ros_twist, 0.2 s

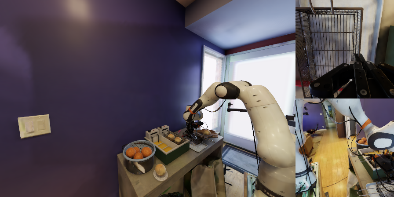R 520 -299 96, 0 -5 -100, 19 98 -5, 4. Camera 135 714 637, 70 -70 -12, -71 -71 -1

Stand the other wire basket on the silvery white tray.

twist: {linear: {x: -0.001, y: 0.001, z: -0.058}, angular: {x: -0.05, y: -0.01, z: 0.01}}
gripper: {position: 0.000}
